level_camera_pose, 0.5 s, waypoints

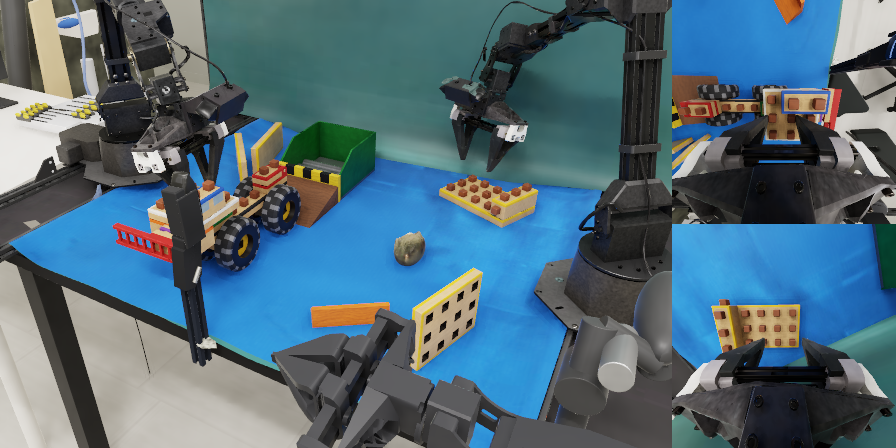R 275 471 1043, -20 97 -16, -60 0 80, 59. L -205 399 775, 22 97 -10, -47 2 -88, 45. Camera 546, 0 51 86, 100 0 0
R569618511480597484440500580059 L449600444522597490453502412045

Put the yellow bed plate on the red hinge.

R569618512480597485440500580060 L449599444523597490453503412000
